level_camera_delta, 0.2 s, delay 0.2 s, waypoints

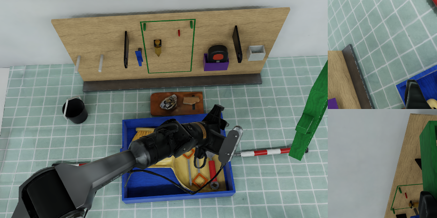R 319 471 316, -33 25 91, 13 97 -22, 5. L 127 711 287, 57 73 37, -36 62 -70, 34. Camera 858, -4 89 45, 100 4 0

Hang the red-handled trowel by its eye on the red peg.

R526441487512516528495 L480523464509527539501
